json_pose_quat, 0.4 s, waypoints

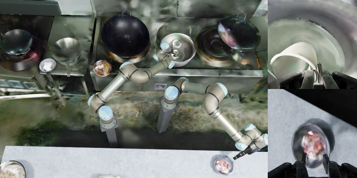R -681 -606 115, -10 58 -81, 15 -79 -59, 36. L 525 -557 32, 22 -47 -85, 76 64 -15, 8. Camera -858 336 2160, 45 -15 -88, -32 -95 0
{"right": {"position": [-0.681, -0.606, 0.115], "rotation": [0.311, -0.946, -0.086, 0.023], "gripper": 0.036}, "left": {"position": [0.525, -0.557, 0.032], "rotation": [0.206, 0.388, 0.881, -0.177], "gripper": 0.008}}

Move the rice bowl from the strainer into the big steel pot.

{"right": {"rotation": [0.312, -0.946, -0.086, 0.023]}, "left": {"position": [0.525, -0.557, 0.023], "rotation": [0.205, 0.388, 0.881, -0.176], "gripper": 0.000}}
